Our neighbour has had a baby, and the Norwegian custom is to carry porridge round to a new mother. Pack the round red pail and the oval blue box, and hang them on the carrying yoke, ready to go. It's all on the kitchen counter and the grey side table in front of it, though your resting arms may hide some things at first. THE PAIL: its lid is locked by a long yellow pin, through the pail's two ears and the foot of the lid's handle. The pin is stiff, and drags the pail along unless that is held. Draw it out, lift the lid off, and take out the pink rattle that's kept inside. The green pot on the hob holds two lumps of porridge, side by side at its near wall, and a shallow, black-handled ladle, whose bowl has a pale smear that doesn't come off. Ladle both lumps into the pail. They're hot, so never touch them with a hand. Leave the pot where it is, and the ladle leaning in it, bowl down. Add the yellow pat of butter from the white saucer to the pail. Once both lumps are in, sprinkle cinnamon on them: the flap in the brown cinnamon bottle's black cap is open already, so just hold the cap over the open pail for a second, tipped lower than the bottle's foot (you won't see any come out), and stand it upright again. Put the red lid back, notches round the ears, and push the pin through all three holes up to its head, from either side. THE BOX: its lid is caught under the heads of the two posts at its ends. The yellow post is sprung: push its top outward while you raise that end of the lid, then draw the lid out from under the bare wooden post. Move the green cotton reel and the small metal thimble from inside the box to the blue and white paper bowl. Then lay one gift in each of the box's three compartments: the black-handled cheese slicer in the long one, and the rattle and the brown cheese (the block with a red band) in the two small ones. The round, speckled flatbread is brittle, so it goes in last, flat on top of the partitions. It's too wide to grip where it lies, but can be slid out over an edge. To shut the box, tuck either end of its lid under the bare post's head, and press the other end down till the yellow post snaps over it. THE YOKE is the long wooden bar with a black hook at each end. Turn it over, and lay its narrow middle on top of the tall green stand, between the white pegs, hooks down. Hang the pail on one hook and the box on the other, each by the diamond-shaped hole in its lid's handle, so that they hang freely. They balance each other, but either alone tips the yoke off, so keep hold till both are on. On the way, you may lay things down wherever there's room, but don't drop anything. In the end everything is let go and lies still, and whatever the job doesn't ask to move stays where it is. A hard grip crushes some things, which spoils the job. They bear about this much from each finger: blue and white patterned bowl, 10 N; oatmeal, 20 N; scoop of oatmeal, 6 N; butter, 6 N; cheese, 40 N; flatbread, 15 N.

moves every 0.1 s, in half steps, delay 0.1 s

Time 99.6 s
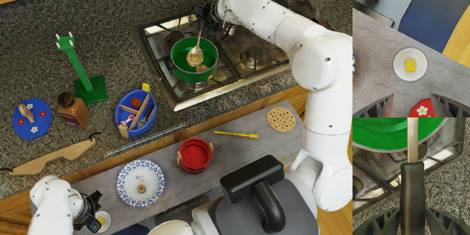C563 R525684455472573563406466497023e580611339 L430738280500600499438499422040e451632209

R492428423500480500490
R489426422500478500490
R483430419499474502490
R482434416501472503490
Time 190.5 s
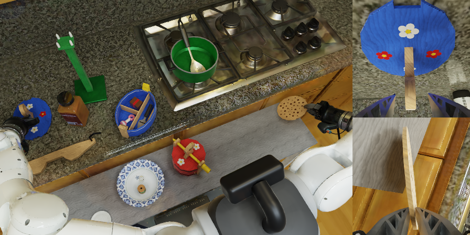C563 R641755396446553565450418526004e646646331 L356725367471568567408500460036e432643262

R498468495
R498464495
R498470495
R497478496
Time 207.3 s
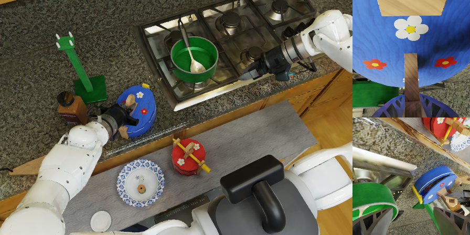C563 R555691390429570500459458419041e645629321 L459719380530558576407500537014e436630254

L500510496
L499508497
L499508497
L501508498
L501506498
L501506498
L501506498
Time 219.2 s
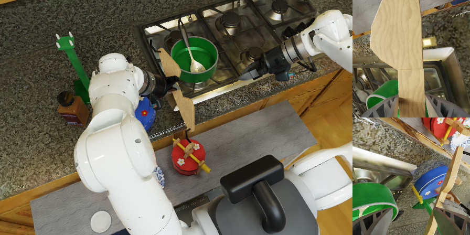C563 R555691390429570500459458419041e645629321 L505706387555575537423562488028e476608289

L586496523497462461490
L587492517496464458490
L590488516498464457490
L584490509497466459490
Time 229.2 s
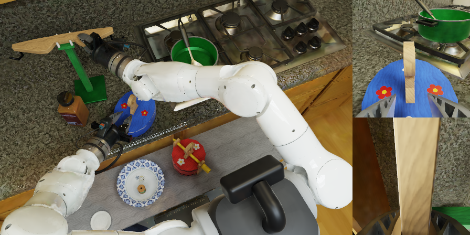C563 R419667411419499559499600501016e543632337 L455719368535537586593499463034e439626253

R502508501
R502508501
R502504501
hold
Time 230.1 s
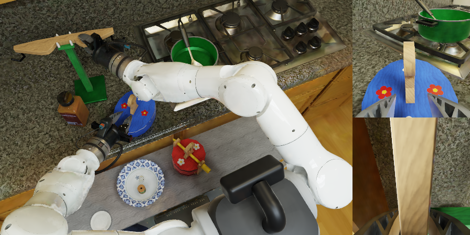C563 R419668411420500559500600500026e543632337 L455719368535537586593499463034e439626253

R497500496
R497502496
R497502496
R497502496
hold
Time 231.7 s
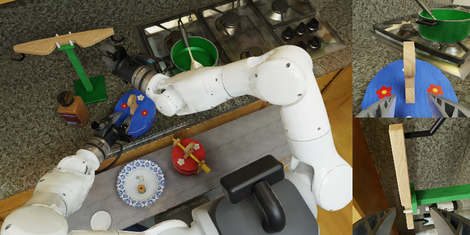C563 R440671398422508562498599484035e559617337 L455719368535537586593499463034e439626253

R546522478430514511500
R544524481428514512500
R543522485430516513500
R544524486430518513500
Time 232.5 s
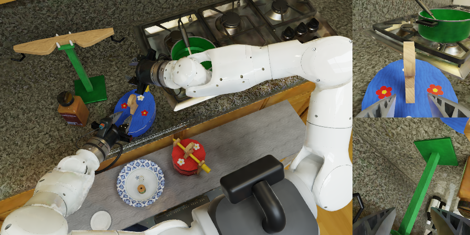C563 R460684390431555547468536412035e585617346 L455719368535537586593499463034e439626253

R550538484436532514500
R554540488438536515500
R552542483439538513500
R553542485439542513500
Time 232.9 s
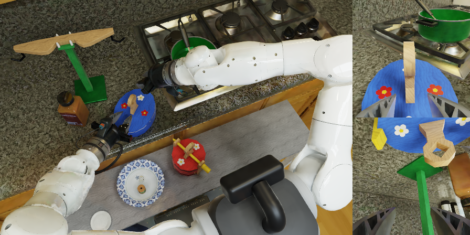C563 R470693386435568534445489417035e594621350 L455719368535537586593499463034e439626253

R552542485443544513500
R553546485444546511500
R556548480440544509500
R557548478440544509500
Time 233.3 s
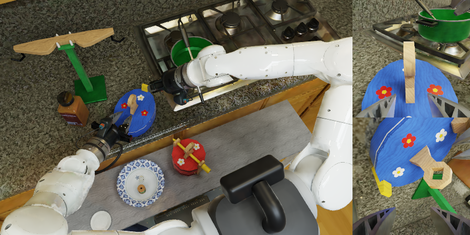C563 R480702383438575524426454452035e603627352 L455719368535537586593499463034e439626253

R558548476439542507500
R558552470437538503500e542528500
R559552468435534502500e540528499
R562556467434532500500
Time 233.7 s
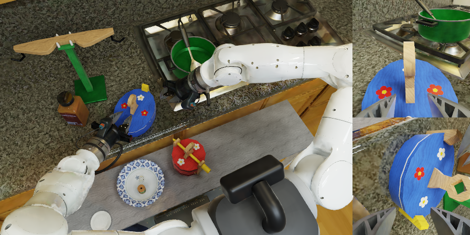C563 R491711376439579505421439500035e612634353 L455719368535537586593499463034e439626253

R562558463432528499500
R563558457429524500500
R563560452426518498500
R562560448426514498500
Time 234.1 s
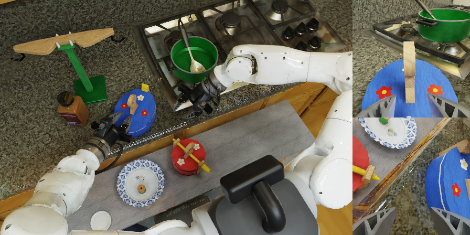C563 R503722367438575476424451543035e619643354 L455719368535537586593499463034e439626253

R561560447426508498500
R562562443426504498500
R554558451435504498500
R548552454442504497500
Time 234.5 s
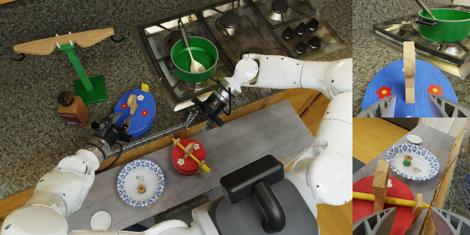C563 R515733354436553444427481565035e619654357 L455719368535537586593499463034e439626253

R532538469461502499500e481536513
R523528480474500499500e483524508
R511514490487500498500
R506508496
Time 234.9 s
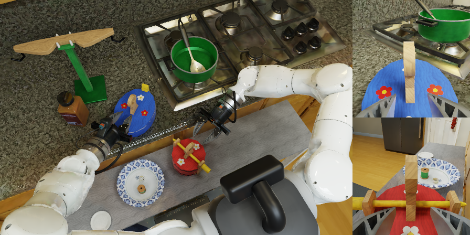C563 R521739348436537433427499569035e616662359 L455719368535537586593499463034e439626253

hold
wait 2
R491506491 L504504511
R480510482 L507508519
R472516467 L511516532
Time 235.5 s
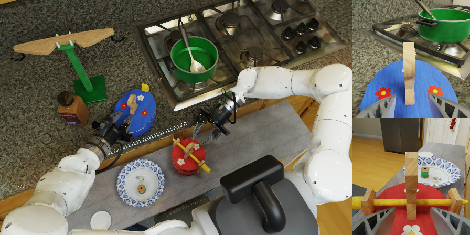C563 R519740347436537433428499569035e615663359 L456719370535537586593499463034e438627256

R469520463 L515520543
R471520462 L517520543
R476518466 L516518541
R483512474 L512514530
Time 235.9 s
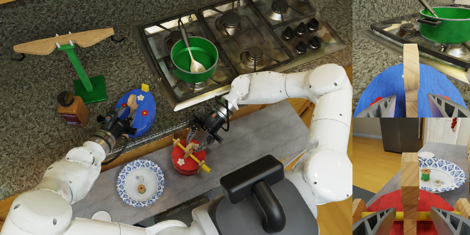C563 R513743341435537433428499569035e612664360 L459723377535537586593499463034e438629262

R489508481 L508510520
R495506491501500498464 L504506511500498500466
R500504496501500498464 L500502504500498500466
R501500498500500500479 L502500501500500500480
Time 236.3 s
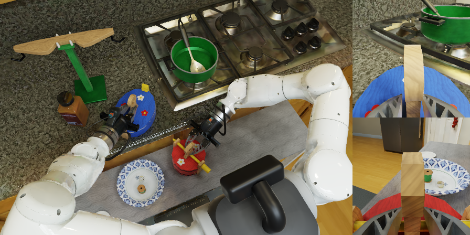C563 R511745339436537433428500569017e611664361 L460724381534537586593499463017e438631265

R500500500500500500487 L500500500500500500487
R500500500500500500487 L500500500500500500487
R500500500500500500487 L502500501500500500487
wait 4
R500478500 L498480499
R500456500 L497460496
R499418502499504502490 L479428488502494501490
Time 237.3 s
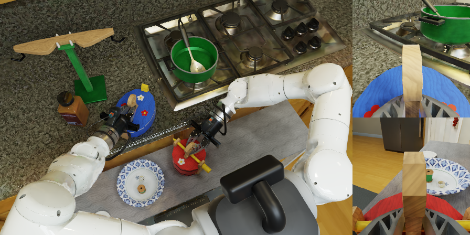C563 R512743338436538433428500569014e613662360 L460723380534538586593499464014e438629264

R496390503499506502490 L463404480504490500490
R499378506501514503490 L448396471504488500490
R501378507503520504490 L439398465504486502490
R492392521500528504490 L436400463504486502490
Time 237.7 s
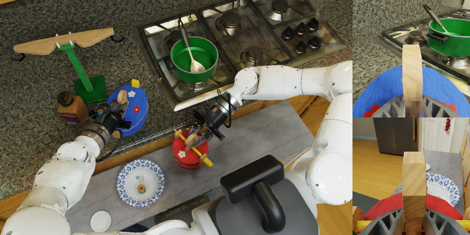C563 R512723340432538438433501574014e623655355 L452708375528539588595498470014e442621250

R484404534500534504490 L438400462504486500490
R468422562501540503490 L436402463504484502490
R453430580500544504490e523482475 L437402461504484502490
R445442593503546504490e504478491 L429406462504484502490e540484435
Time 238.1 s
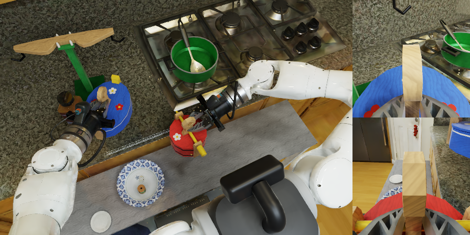C563 R507707350417538458455501589014e634651346 L440690366519539590598498480014e450614236

R446456591502544501490 L422414463504482502490e536490444
R441464592502542501490 L407422467504478502490
R438464593501540503490 L401432471504476502490
R438464593501542503490 L392452475504474502490
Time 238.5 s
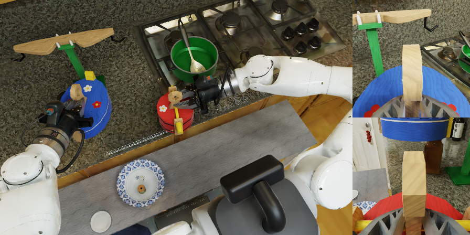C563 R494698372408537491491501600014e632647347 L422675358504539592600498496014e457611226

R440468593502544501490 L388466480503474504490
R439470586502548501490 L382486484501472503490
R441472578502548501490 L381498490502470501490
R444478566502548501490 L385512496502470501490
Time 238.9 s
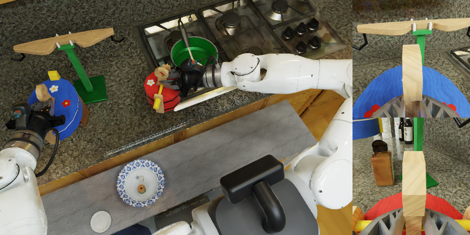C563 R485694391410538521523501597014e623643351 L402672355488538592599499513014e457611227

R444478562502546501490 L388516502502472501490
R446478558502546501490e400468524 L391516519502474501490e457528530
R448476559503548504490e389470520 L394516532502474501490e454532540
R449478556504550502490 L406516553502474501490
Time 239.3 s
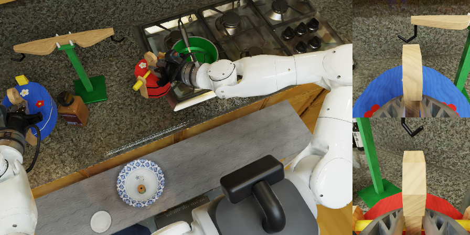C563 R476692405424538552557501582014e606638356 L379677356470539587594499533014e450615233

R449482551504550502490 L415516568502476501490
R447482546504548502490 L433518585502482501490
R449482547501548503490 L441518596502484501490
R454482547503548504490 L457514606501486503490
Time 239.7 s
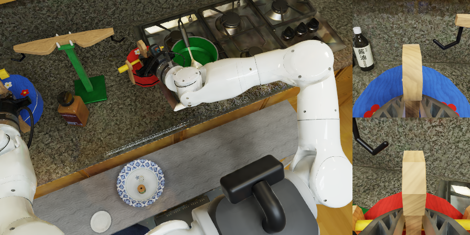C563 R468691416449538577583499556014e580636357 L363683370456539581587499549014e442621249

R455482547503548504490 L465512612503488504490
R464488534501536503490 L473510604503490504490
R474486523501524503490 L471510593501490503490
R488490512501512503490 L477502567502492501490
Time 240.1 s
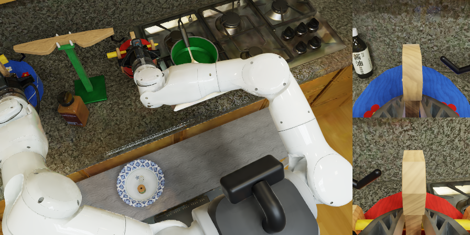C563 R461690424473538589596499529014e558641353 L356688390449539577583499556014e441628270

R493492506 L483494545
R498494504 L486490520
R499494502 L494488508
R497494501 L498486504
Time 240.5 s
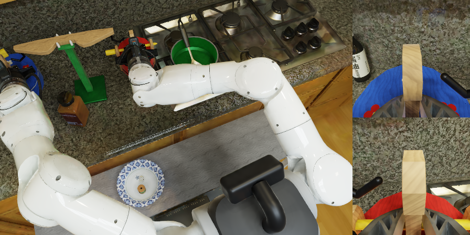C563 R461689425476537590597500526014e554642351 L353689397447539575581499558014e441633279

R497494501 L498486504
R499494502 L498486504
R500496500 L498486504
L498486504
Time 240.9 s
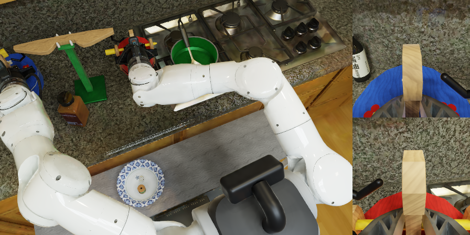C563 R460689425476537590597500526014e554642351 L353689397447539575581499558014e441633279

L498488504
L499492502
L500496500
hold
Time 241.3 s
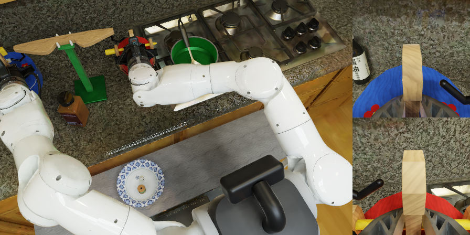C563 R460689425476537590597500526014e554642351 L353688398446538576581499558014e442633280

hold
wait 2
R490498498 L508502502
R480496495 L518504504500502500490
R475500492 L525504508500506500490
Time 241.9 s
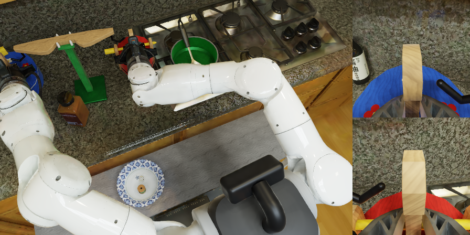C563 R459688425476536590597500526014e553642350 L354688398447538576582499558014e442633279

R476508491 L526504506500506500490
R477512492 L524506505500506500490
R479514492 L521510503498508499490
R481514493 L518512504498510499490
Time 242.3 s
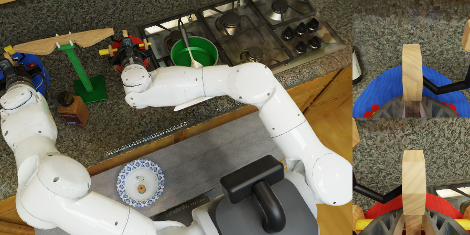C563 R455688424476536590597500526014e549644348 L360689400450538578584499554014e442631278

R483516494 L516512503500508500490
R485514495 L514512502500510500490
R486514496 L516512503500512500490
R487512498 L509510500500510500490
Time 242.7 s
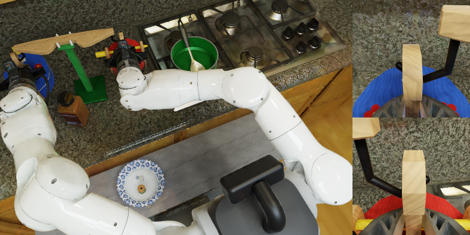C563 R452690423476536590597501526014e545646346 L364690401456538582588499547014e441632277

R488512497 L507510499498508499490
R492508498 L503506499
R498506499 L498504499
R502506501 L498506499
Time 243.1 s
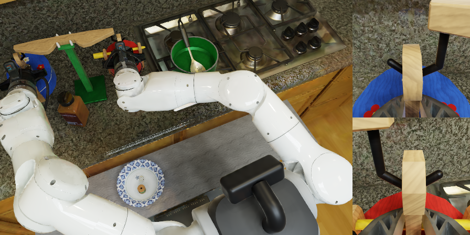C563 R450691422476537590597501526014e543647345 L365691401460538584590499543014e441632277

R500506500 L499506497
R502504501 L501504498
R502504501 L500504500
hold
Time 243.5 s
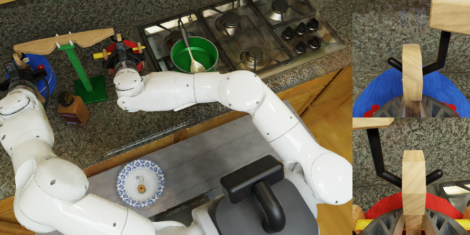C563 R450691423476537590597501526014e543648345 L365691401460538584590499543014e441633277

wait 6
R498504499 L502504501502506501490
R499508497 L502506501502512501490
R499508497 L497510496500514500490
R498506499 L495508497500514500490
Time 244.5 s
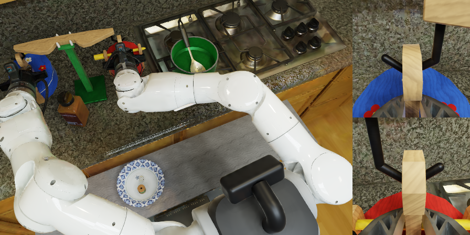C563 R450693422476537590597500526014e543648345 L366692402466538586593499537014e440634277

R498506499 L495508497499510502490
R498504499 L495506497499506502490
hold
L497502496
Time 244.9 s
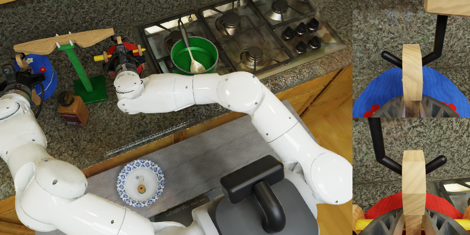C563 R449694422476537590597500526014e543649345 L366693402472538588595499531014e439637278

hold
hold
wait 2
R500500500500498500531 L498500499500500500531
R500500500500498500531 L498500499500500500531
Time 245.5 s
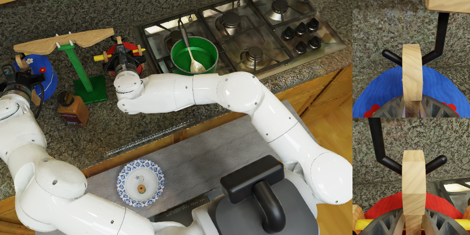C563 R449694422476537590597500526017e543649345 L366694401472538588595499531017e439637278

R501502498498500499523 L500502500500500500523
R499504497 L503508499499502497505
L503508499
L499506497
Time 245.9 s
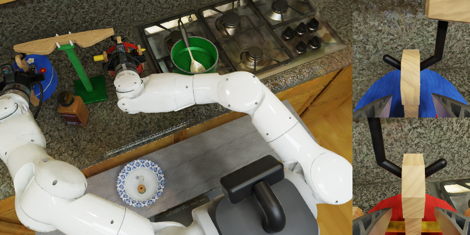C563 R449693422476537590597500526043e543648345 L366693402472537589595499530043e439638278

L500504500
hold
hold
hold
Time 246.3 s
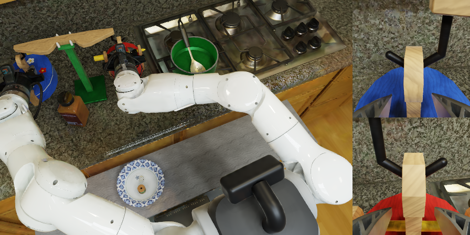C563 R449693422476537590597500526043e543648345 L365693401472538588595499530044e438638277

hold
R505494485 L507494486
R509488471 L512488470
R510476456 L511478454
R513474449 L514474447
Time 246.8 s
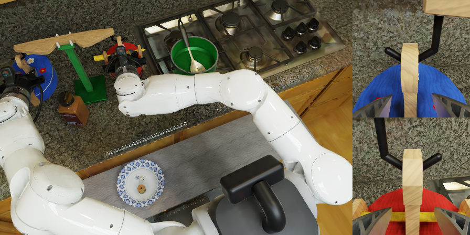C563 R451692418476538590597500526043e544646346 L367692397473538588595499530044e438634273

R515470436 L518470438
R516466430 L522466431
R515464427 L523466429
R515466427e507438472 L523466429
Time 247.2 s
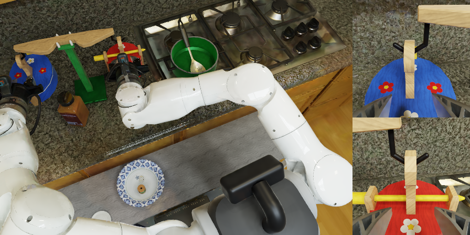C563 R454687405476538590597500526043e547639345 L371687385473538588595499530044e439626260

R512474446e502442468 L517474446
R506474468 L509482462
R504488486 L504492482
R501496494 L499496493
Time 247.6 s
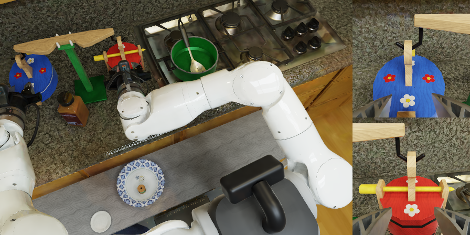C563 R457683395476537589596500526043e548631341 L374682375473538589595498530044e441622249

Le497506492
hold
hold
hold
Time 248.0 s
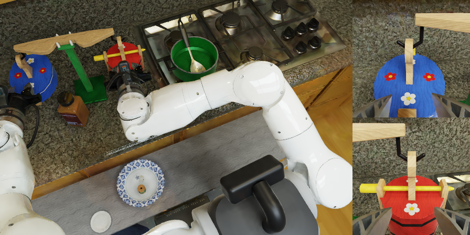C563 R457683395476537589596500526043e548631341 L374683375473538588595498530044e441623248

hold
hold
hold
hold
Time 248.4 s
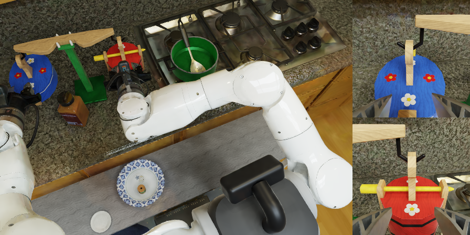C563 R456682395476537590596500526043e548631341 L374682375473538588595499530044e441623248

hold
hold
hold
hold
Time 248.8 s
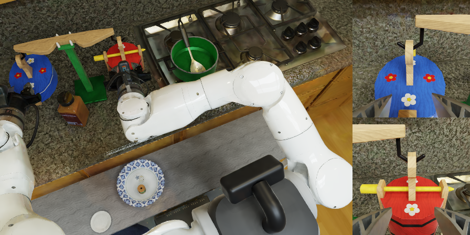C563 R456682395476537590596500526043e548631341 L374682375473538588595499530044e441623248

hold
hold
hold
hold
